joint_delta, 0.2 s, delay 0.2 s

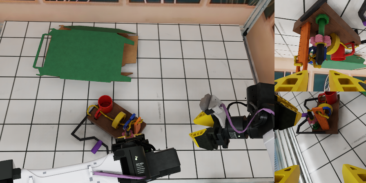R joints -7 65 61 -80 -51 -62, 193 -205 227, 17 76 -63, 86 -43 -29, 50. L joints -77 104 87 -66 -40 96, 182 -20 165, 64 6 -76, -14 99 -4, 26. Camera 1 -4 859, 44 -5 -90, -3 -100 5

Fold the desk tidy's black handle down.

R500500500500500500499 L521403425528531328499
